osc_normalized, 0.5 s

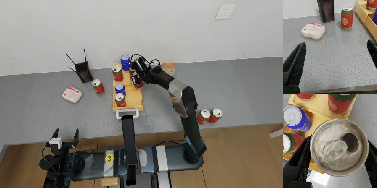R 407 -61 239, 59 22 -78, 36 -93 1, 64. L 128 323 204, 100 -5 -8, -5 -100 -6, 89. Camera -142 -49 978, 51 -2 -86, -8 -100 -2

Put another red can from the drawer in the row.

[-0.445, -0.634, -0.207, -0.013, 0.006, -0.598, 0.47, 0.000, 0.000, 0.000, 0.000, 0.000, 0.000, -1.00]
